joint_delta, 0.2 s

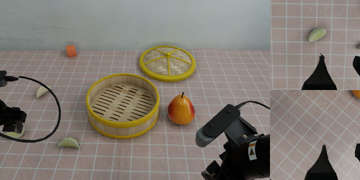R joints 32 72 -38 0 35 -7, 232 -151 114, 36 23 -90, 62 -78 5, 54. L joints 3 89 -57 -2 43 7, 340 314 108, 32 0 -95, -4 -100 -1, 55. Camera 5 12 532, 74 0 -68, -1 -100 -1

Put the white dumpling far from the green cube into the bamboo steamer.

R582675312500578442493 L519668277460599634499
